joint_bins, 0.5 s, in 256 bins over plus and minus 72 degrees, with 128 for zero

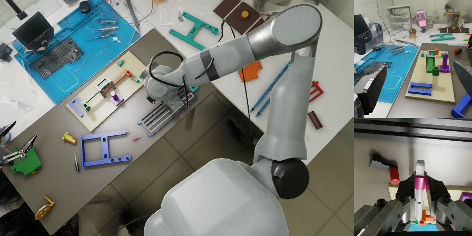R joints -122 -55 87 115 -13 22 -62, 448 -97 83, 31 1 -95, -22 97 -6, 16. L joints 128 16 -70 -73 -97 -22 71, 526 328 213, 41 -90 -17, -91 -42 0, 79. Camera 98 34 1074, 22 -14 -96, -55 -84 0

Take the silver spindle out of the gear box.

130 148 114 120 109 151 144 0 128 128 128 128 128 128 128 203
